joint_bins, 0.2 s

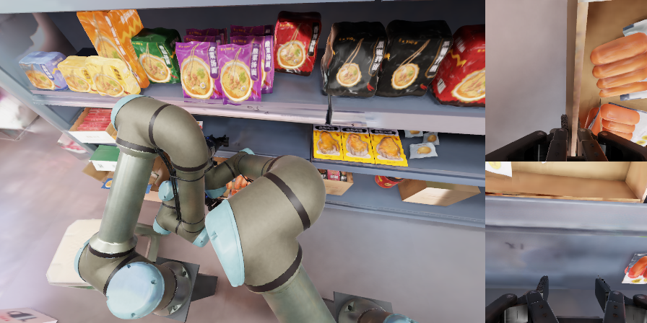R joints 134 -37 83 -182 -123 29, 607 271 63, 81 3 -59, -4 100 0, 60. L joints 73 -34 149 -233 -114 74, 376 219 -117, 29 -50 -81, 94 0 34, 7. Camera 71 0 761, 51 16 -85, 17 -98 -9

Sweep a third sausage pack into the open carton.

128 128 128 128 128 128 172 128 128 128 128 128 128 0
